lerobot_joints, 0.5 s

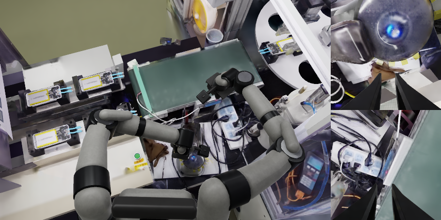R joints -59 53 -55 -89 -19 -16 -78, 492 -236 273, 1 1 -100, 77 63 1, 20. L joints -67 3 -93 -101 46 70 -12, 270 -93 167, 2 -1 -100, -98 21 -2, 18. Camera -49 -10 1336, 40 -1 -92, 2 -100 2
{"right_j1.pos": -58.8, "right_j2.pos": 52.8, "right_j3.pos": -55.3, "right_j4.pos": -88.6, "right_j5.pos": -18.5, "right_j6.pos": -15.9, "right_j7.pos": -78.3, "right_grip.pos": 22, "left_j1.pos": -67.0, "left_j2.pos": 2.5, "left_j3.pos": -93.4, "left_j4.pos": -100.6, "left_j5.pos": 46.1, "left_j6.pos": 69.9, "left_j7.pos": -12.4, "left_grip.pos": 21}

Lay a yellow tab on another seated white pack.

{"right_j1.pos": -58.8, "right_j2.pos": 52.8, "right_j3.pos": -55.3, "right_j4.pos": -88.6, "right_j5.pos": -18.5, "right_j6.pos": -15.9, "right_j7.pos": -78.3, "right_grip.pos": 22, "left_j1.pos": -64.2, "left_j2.pos": 0.9, "left_j3.pos": -95.9, "left_j4.pos": -96.3, "left_j5.pos": 43.7, "left_j6.pos": 67.2, "left_j7.pos": -13.4, "left_grip.pos": 22}
